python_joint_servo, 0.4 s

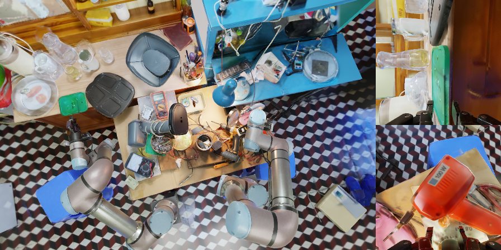R joints 60 -100 132 -120 -104 -93, 335 -372 118, -15 -18 -97, -89 45 5, 37. L joints 119 -33 95 -227 -113 278, 692 677 94, 97 10 -23, -23 1 -97, 30. Camera 258 53 1395, 17 -4 -98, -25 -97 0
right.servo_j([1.047, -1.748, 2.310, -2.090, -1.816, -1.617])
right.gripper.move(0.037)
left.servo_j([2.071, -0.576, 1.649, -3.958, -1.964, 4.859])
left.gripper.move(0.030)

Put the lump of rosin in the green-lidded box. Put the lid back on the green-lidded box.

right.gripper.move(0.038)
left.servo_j([2.071, -0.552, 1.631, -3.971, -1.948, 4.842])
